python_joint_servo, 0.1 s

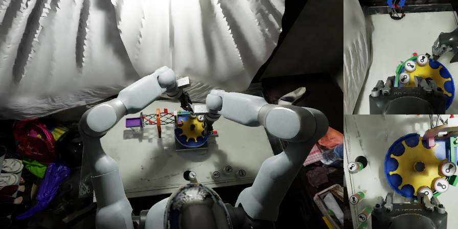R joints -105 -77 51 103 84 -23 -42, 433 -162 210, -1 4 -100, 100 -9 -1, 51. L joints -47 -77 96 -68 -79 28 51, 554 -101 265, 0 -48 -87, -100 1 0, 46. Camera 14 46 1230, 46 -3 -89, -8 -100 0
right.servo_j([-1.836, -1.337, 0.882, 1.795, 1.465, -0.406, -0.734])
right.gripper.move(0.051)
left.servo_j([-0.812, -1.337, 1.671, -1.191, -1.376, 0.491, 0.893])
left.gripper.move(0.046)

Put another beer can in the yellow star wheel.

right.servo_j([-1.807, -1.287, 0.931, 1.904, 1.397, -0.397, -0.713])
right.gripper.move(0.053)
left.servo_j([-0.831, -1.353, 1.712, -1.192, -1.415, 0.468, 0.889])
left.gripper.move(0.045)
